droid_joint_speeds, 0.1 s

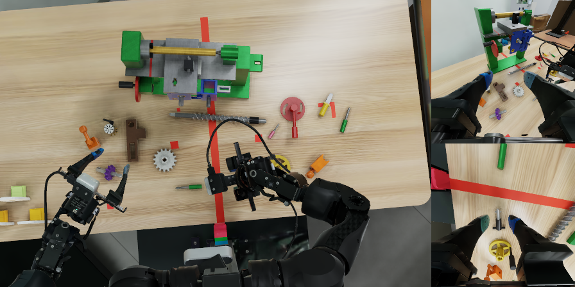R joints 34 31 -78 83 21 39 -45, 200 -50 34, -4 24 -97, 99 17 1, 36. L joints 41 -78 8 99 -51 -15 -34, 264 217 224, 78 -57 -26, -59 -81 0, 61. Camera 175 0 1470, 8 -1 -100, -9 -100 0

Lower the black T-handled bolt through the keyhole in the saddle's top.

[-0.02, -0.06, -0.03, -0.13, -0.09, -0.02, 0.11, 0.61, 0.00, 0.00, 0.00, 0.00, 0.00, 0.00, 0.00, 0.35]
